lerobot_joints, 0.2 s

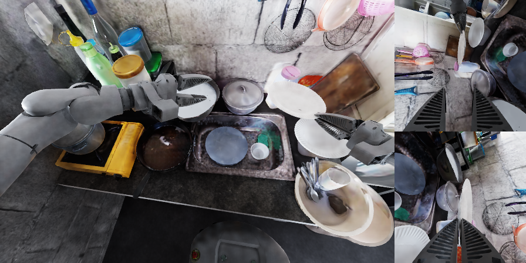R joints -37 -48 -7 -93 -22 25 34, 691 -196 250, 75 60 -30, 37 0 93, 5. L joints -63 69 127 -72 -7 -50 -10, 686 222 374, 58 -72 -38, -31 23 -92, 61. Base. Camera 290 162 764, 50 13 -86, 13 -99 -8
{"right_j1.pos": -36.6, "right_j2.pos": -48.4, "right_j3.pos": -7.3, "right_j4.pos": -92.5, "right_j5.pos": -21.8, "right_j6.pos": 24.5, "right_j7.pos": 34.2, "right_grip.pos": 4, "left_j1.pos": -62.9, "left_j2.pos": 68.5, "left_j3.pos": 127.0, "left_j4.pos": -71.6, "left_j5.pos": -6.6, "left_j6.pos": -50.3, "left_j7.pos": -9.9, "left_grip.pos": 51, "forward.pos": 0.0, "left.pos": 0.0, "turn_left.pos": 0.0}

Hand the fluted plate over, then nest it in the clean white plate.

{"right_j1.pos": -45.7, "right_j2.pos": -52.3, "right_j3.pos": 2.2, "right_j4.pos": -88.6, "right_j5.pos": -24.7, "right_j6.pos": 34.8, "right_j7.pos": 32.3, "right_grip.pos": 0, "left_j1.pos": -62.9, "left_j2.pos": 68.5, "left_j3.pos": 127.0, "left_j4.pos": -71.6, "left_j5.pos": -6.6, "left_j6.pos": -50.3, "left_j7.pos": -9.9, "left_grip.pos": 51, "forward.pos": 0.0, "left.pos": 0.0, "turn_left.pos": 0.0}
